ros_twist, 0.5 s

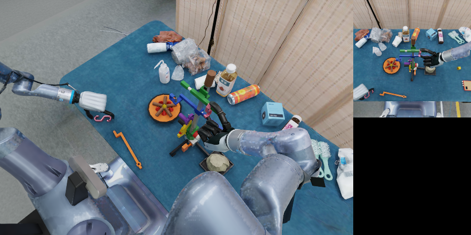R 468 -69 302, 53 85 0, -1 1 -100, 77, tips -12 83 133, -22 146 145, -24 79 88, -41 80 80, -57 82 66. L 226 336 17, -18 -19 -97, 72 -69 0, 89, tips 4 81 140, 18 155 150, 19 78 80, 37 82 73, 54 83 64. Camera 181 -221 850, 32 34 -89, 73 -68 0

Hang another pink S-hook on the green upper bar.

right_twist: {linear: {x: 0.000, y: 0.001, z: 0.000}, angular: {x: 0.00, y: 0.00, z: 0.00}}
right_gripper: {position: 0.031}
right_thumb: {thumb_x: 0.000, thumb_y: 0.000, thumb_z: 0.000}
right_index: {index_x: 0.000, index_y: 0.000, index_z: 0.000}
right_middle: {middle_x: 0.000, middle_y: 0.000, middle_z: 0.000}
right_ring: {ring_x: 0.000, ring_y: 0.000, ring_z: 0.000}
right_little: {little_x: 0.000, little_y: 0.000, little_z: 0.000}
left_twist: {linear: {x: 0.003, y: -0.007, z: -0.005}, angular: {x: 0.00, y: 0.00, z: 0.00}}
left_gripper: {position: 0.038}
left_thumb: {thumb_x: -0.001, thumb_y: 0.005, thumb_z: -0.004}
left_index: {index_x: 0.002, index_y: -0.016, index_z: 0.002}
left_middle: {middle_x: 0.000, middle_y: 0.000, middle_z: 0.000}
left_ring: {ring_x: 0.000, ring_y: 0.000, ring_z: 0.000}
left_little: {little_x: 0.000, little_y: 0.000, little_z: 0.000}
